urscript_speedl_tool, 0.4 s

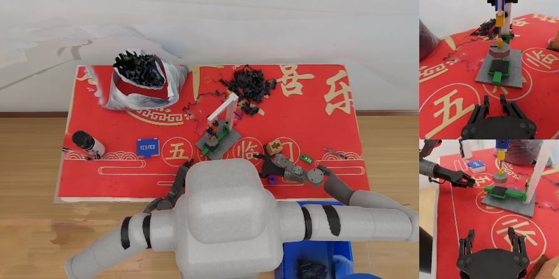R 186 1123 261, -88 36 31, 33 -1 94, 68. L -68 1156 277, 44 33 83, 88 0 -47, 22. Camera 1200, 0 95 32, 100 0 0

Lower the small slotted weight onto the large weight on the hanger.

speedl(in_tool([-0.107, -0.034, -0.200, 0.41, -0.01, -0.18]), a=5) # right
rq_move(12) # right
speedl(in_tool([0.000, 0.000, 0.000, 0.00, 0.00, 0.00]), a=5) # left
rq_move(175) # left
